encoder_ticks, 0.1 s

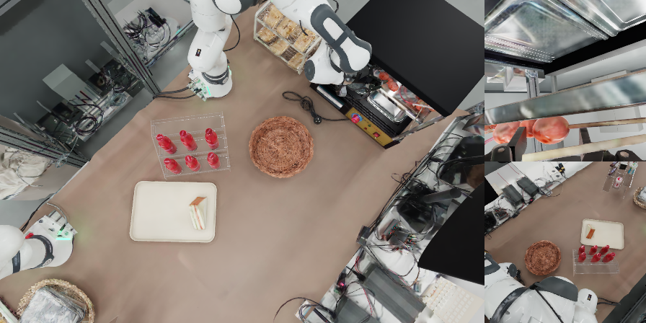R joints 20 5 9 -128 134 151 40, 574 368 296, 59 72 -36, -73 67 13, 50. Camera 525 -410 1214, -14 16 -98, 75 67 0
2281,2105,2147,591,3574,3765,2508,50

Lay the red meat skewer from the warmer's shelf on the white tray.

2281,2121,2151,607,3588,3776,2493,50
